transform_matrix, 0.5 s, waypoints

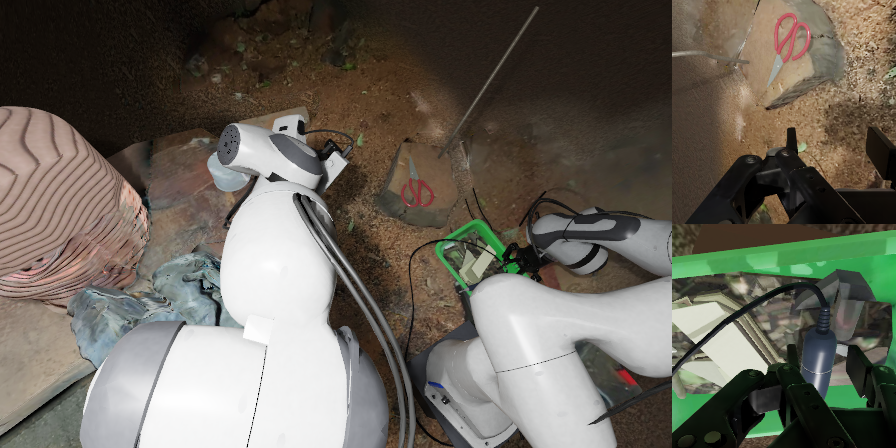R 118 -658 101, 7 41 -91, -99 15 -1, 40. L 538 -256 474, 6 -64 -77, -6 77 -64, 55. Camera 116 -2 1186, 37 -23 -90, -52 -85 0
right matrix: -0.138 -0.988 0.068 0.118 -0.901 0.154 0.406 -0.658 -0.412 -0.006 -0.911 0.101; gripper: 0.040
left matrix: -0.997 -0.060 0.055 0.538 -0.081 0.766 -0.637 -0.256 -0.004 -0.640 -0.769 0.474; gripper: 0.055

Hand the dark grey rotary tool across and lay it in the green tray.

right matrix: -0.147 -0.987 0.071 0.111 -0.884 0.163 0.438 -0.668 -0.444 0.002 -0.896 0.155
left matrix: -0.996 -0.065 0.054 0.538 -0.084 0.766 -0.638 -0.257 0.000 -0.640 -0.768 0.473
